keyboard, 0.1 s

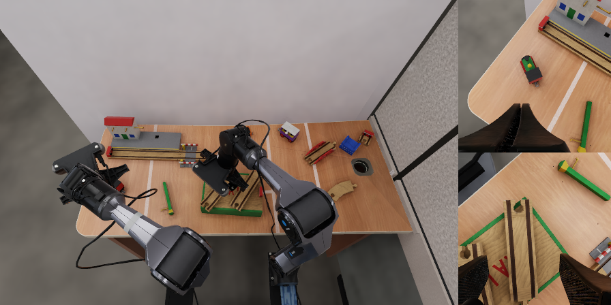R -30 785 354, -24 97 -8, -75 -13 64, 68. L -348 702 311, -26 88 39, 83 0 56, 1. Camera 921, 0 86 50, 100 0 0

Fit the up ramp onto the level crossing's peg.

R> x1
